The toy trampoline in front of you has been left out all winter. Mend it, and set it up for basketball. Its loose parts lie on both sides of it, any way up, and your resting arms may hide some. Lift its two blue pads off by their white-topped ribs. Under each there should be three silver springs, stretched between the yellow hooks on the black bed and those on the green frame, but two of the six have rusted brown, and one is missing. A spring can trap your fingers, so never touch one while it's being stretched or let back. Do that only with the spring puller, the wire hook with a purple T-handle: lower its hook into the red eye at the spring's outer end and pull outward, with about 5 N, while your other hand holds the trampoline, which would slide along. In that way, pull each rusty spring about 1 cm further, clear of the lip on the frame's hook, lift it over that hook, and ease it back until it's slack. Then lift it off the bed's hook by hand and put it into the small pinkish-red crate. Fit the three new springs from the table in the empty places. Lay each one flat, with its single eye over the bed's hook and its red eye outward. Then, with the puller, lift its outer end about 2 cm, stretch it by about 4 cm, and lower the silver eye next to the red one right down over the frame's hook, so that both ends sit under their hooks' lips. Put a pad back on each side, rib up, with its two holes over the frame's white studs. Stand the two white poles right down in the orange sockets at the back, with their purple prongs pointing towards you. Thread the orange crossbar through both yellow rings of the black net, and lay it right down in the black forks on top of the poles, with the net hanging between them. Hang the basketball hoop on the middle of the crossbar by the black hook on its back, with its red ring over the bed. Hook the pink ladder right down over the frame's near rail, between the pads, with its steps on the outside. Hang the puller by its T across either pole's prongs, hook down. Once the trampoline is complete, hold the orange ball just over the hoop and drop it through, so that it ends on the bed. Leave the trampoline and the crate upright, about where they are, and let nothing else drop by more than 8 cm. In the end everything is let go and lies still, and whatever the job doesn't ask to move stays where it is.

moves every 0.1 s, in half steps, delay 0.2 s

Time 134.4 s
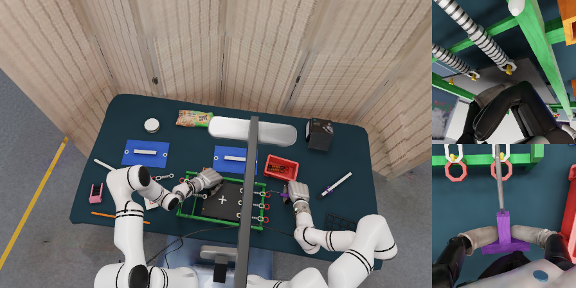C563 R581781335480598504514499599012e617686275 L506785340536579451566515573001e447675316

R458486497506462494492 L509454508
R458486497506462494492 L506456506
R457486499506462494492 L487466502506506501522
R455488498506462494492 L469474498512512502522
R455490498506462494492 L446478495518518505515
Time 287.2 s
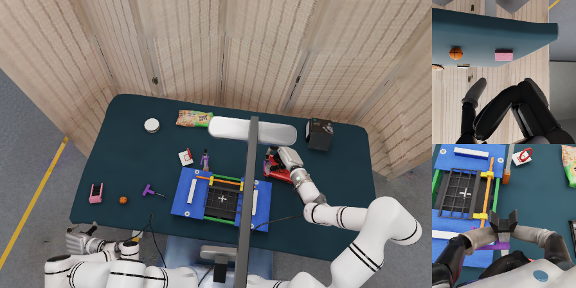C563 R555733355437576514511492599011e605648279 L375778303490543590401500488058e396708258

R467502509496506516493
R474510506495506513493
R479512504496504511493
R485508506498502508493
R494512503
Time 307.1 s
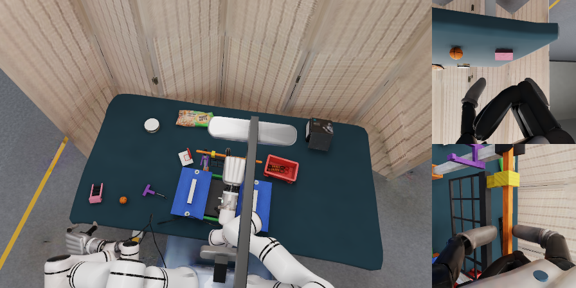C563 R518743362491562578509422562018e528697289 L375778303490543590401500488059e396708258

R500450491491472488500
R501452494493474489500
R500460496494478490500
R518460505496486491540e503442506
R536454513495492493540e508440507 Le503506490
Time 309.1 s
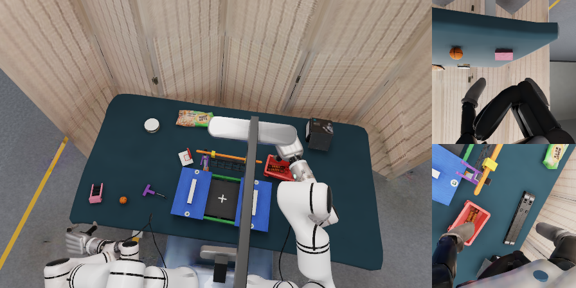C563 R560715359485591538469459586073e557640291 L375778303489543590401500488060e396708255

R533538466489504507500
R527546465490504510500
R525550464490506510500
R521550466490506510500 L497504514
R523552467492504509500 L496508528
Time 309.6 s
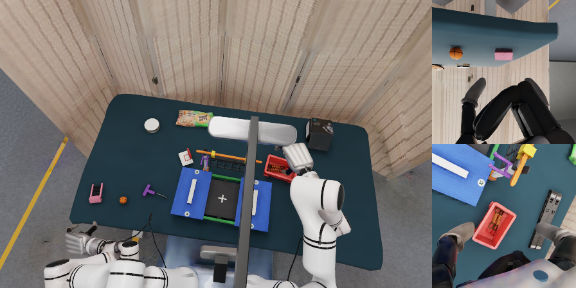C563 R569727349480594526476469592073e566645295 L375778303489543590401500488060e396709255

R522552469492504509500e553546516 L496508535
R524552470491506511500e554546510 L498512545
R523552472493506512500 L496516553500498500500e514518528
R525554473493506512500 L497516558e516518532
R522552473493504512500 L496516555
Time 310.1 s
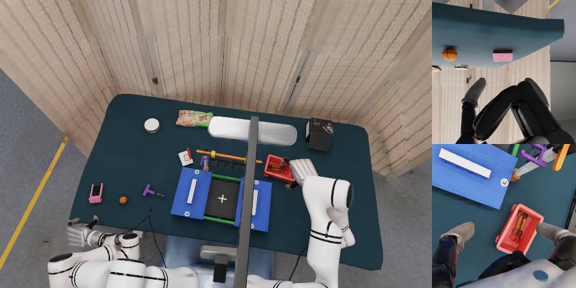C563 R576742341473594519484476596073e577656299 L374781313489544589401499488060e398710260

R520544477496504511500 L497514551
R515534481497502510500 L497512542
R512528486498502508500 L499510534
R507516492 L499506522
R504512493501500503500 L499504518
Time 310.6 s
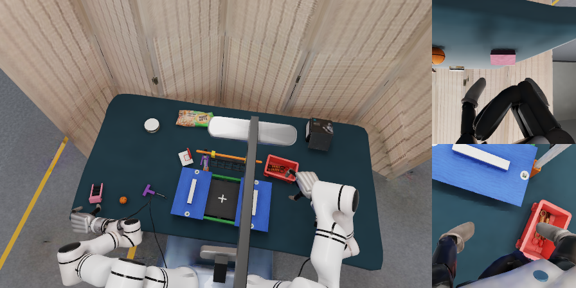C563 R582754335465593515491481598073e586668299 L373784324489543590401500488060e401713267

R504510498501500503500 L498504515
R504510498500500504500 L500506516
R502508497 L499504513
R502508497499500502500 L500504512
R501506498 L500504512
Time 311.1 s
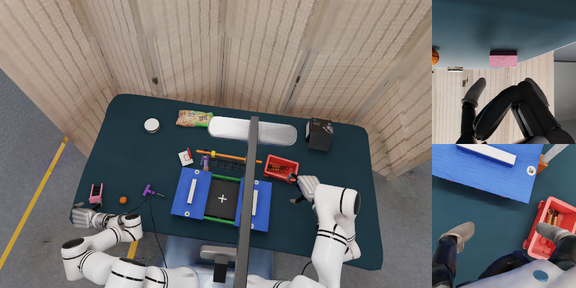C563 R584758333463592514493482598073e589672299 L372785328489543590401500488060e402714270

R503506499501500503500 L500504512
R501506498 L499502511
L500502504
R496498502
R498494503
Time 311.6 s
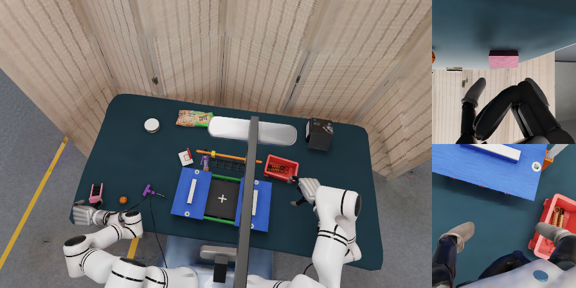C563 R585760331462591513494484598073e590674298 L372786330489543590401500488060e403714271

R498494503
R498494503
R498494503
R498496503
hold
hold
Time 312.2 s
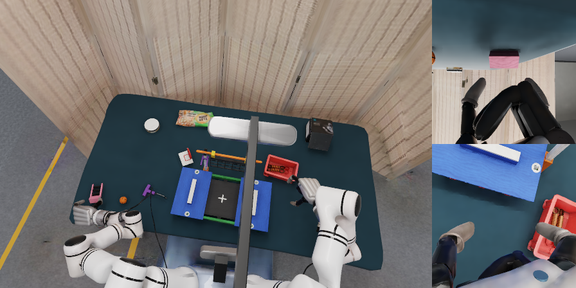C563 R584760332462591513493483598073e590674298 L372786330489543590401500488060e403714271

L500508504
L499518506
L501526510
L500530512
L503528511
L504526509
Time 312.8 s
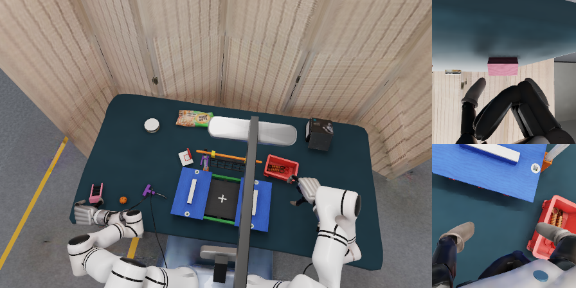C563 R584759332462591513493483598074e590674298 L372790332488543589401500487060e405716273

L502518508
L502510505
L501504503502500501490
L501500503502500501490
hold
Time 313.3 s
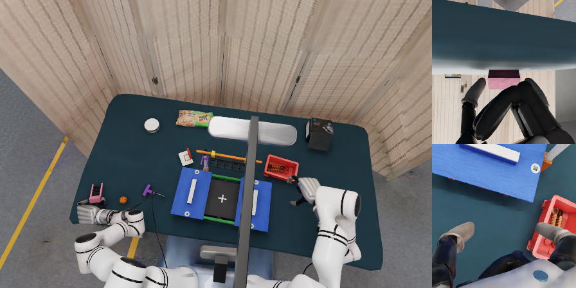C563 R584759332462591513493483598074e590674298 L372794333488543590401500487060e408719274

hold
hold
hold
L500500500500500500460
L500500500500500500460
L500500500500500500460
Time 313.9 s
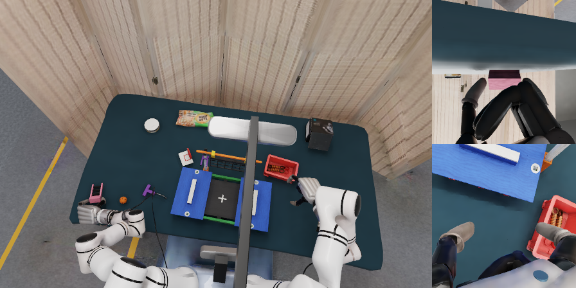C563 R584759332462591513493483598074e590674298 L372794333488543590401500487046e408719274

L500500500500500500460
L500500500500500500460
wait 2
L500482500
L500466500
L495456497
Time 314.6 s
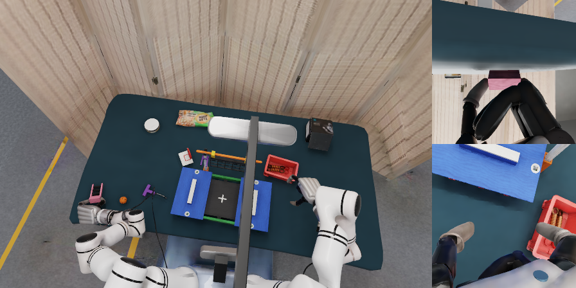C563 R584759332462591513493483598074e590674298 L373792334489543590401500488046e407718274

L493456496
L495472497
L495490497
hold
hold
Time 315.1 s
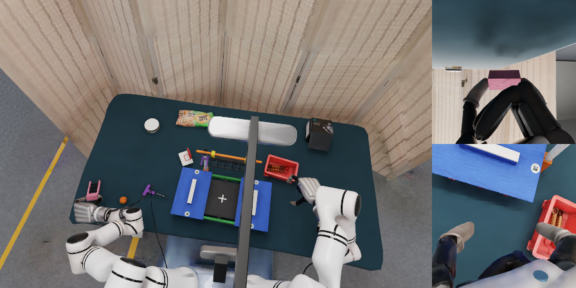C563 R584759332462591513493483598074e590674298 L372786333488542590401500487046e404714274

hold
L509488517502508501490
L522476535505516503490
L532468548506524506490
L539466552508526507490
L536466550508524507490
L546458556508528507490
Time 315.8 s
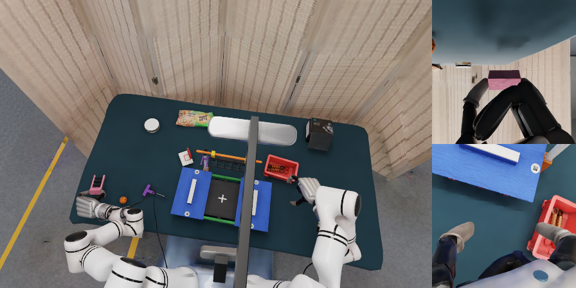C563 R584759332462591513493483598074e590674298 L379779343502538592400496503046e403711275

L558450565508534509490
L568444566510538510490
L571444561508538509490
L573444557508536509490
L575444554508536509490
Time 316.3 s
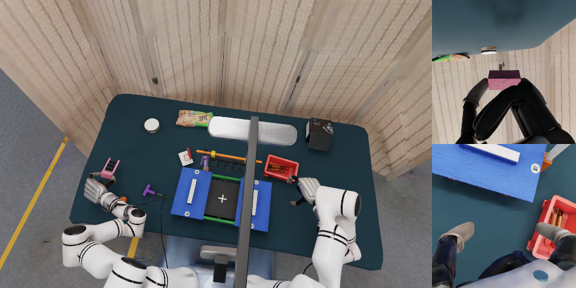C563 R584759332462591513493483598074e590674298 L394767358527532591406487532046e402706279

L579444547507538511490
L579444543507538511490
L582444537506536510490
L584444534505536512490
L587444529507538513490
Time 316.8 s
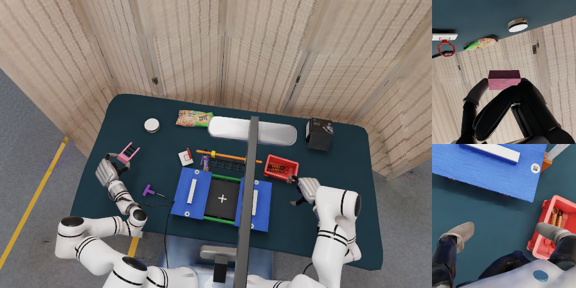C563 R584759332462591513493483598074e590674298 L412754368549531581421478557046e401699284

L586444523507538513490
L588446515505536512490
L587446512505536512490
L579454506503534511490
L568462502503530511490
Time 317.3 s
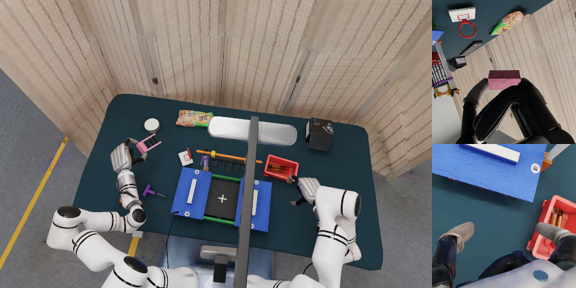C563 R584759332462591513493483598074e590674298 L437739373571535561448467579046e401688289

L556470499504524509490
L558470496504524509490e509464517
L562468492501526510490e509456517
L557470493501524510490
L554472489503524511490
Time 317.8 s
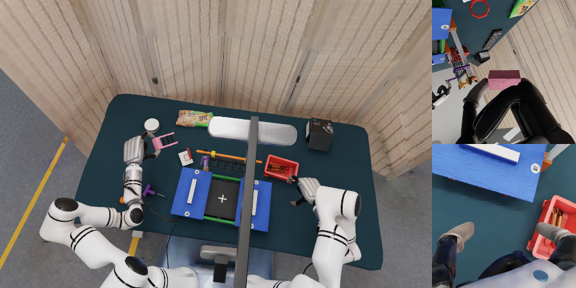C563 R584759332462591513493483598074e590674298 L452731372580540545470462587046e401679292

L559472485503526511490
L554476487502524508490
L551478483501524510490
L557478477502528513490
L550478480503524511490
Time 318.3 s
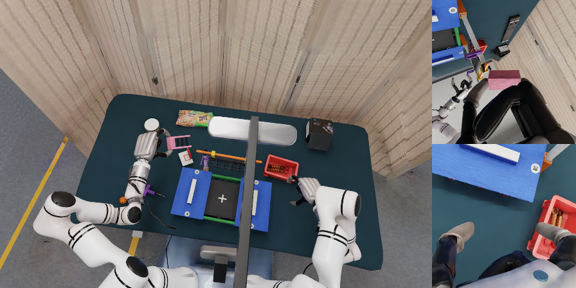C563 R584759332462591513493483598074e590674298 L465725368584546527493459591046e403670293

L550482477503522511490
L556484470502526513490
L546486475501522510490
L544490472501524510490
L553490463502528513490
